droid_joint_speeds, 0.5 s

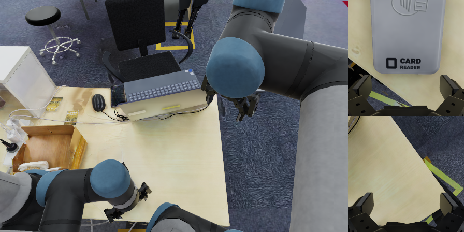R joints -204 -116 115 -89 -90 17, 336 -253 314, 1 0 -100, -65 -76 0, 85. L joints -266 -107 155 -138 -90 -122, 151 25 37, 0 1 -100, 59 -80 0, 85. Camera 2 -115 742, 59 0 -81, -1 -100 -1

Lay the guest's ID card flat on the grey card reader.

[0.00, 0.00, 0.00, 0.00, 0.00, 0.00, 0.00, 0.88, -0.22, -0.30, 0.51, -0.01, 1.13, 0.08]
